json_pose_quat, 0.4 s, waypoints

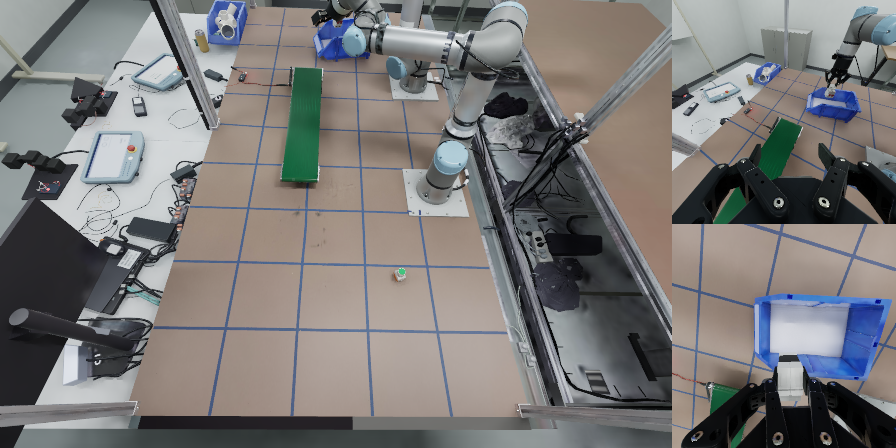R 434 -648 233, 1 12 -99, -96 -28 -5, 37. L 485 -126 431, 34 -64 -68, -88 -47 0, 89. Camera 459 1145 1037, -3 -50 -86, -100 -1 4
{"right": {"position": [0.434, -0.648, 0.233], "rotation": [0.051, -0.799, 0.599, 0.030], "gripper": 0.037}, "left": {"position": [0.485, -0.126, 0.431], "rotation": [0.204, 0.786, -0.474, 0.342], "gripper": 0.089}}

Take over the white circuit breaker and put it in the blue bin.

{"right": {"position": [0.384, -0.710, 0.230], "rotation": [0.005, -0.783, 0.621, 0.004], "gripper": 0.000}, "left": {"position": [0.484, -0.126, 0.431], "rotation": [0.205, 0.785, -0.473, 0.342]}}
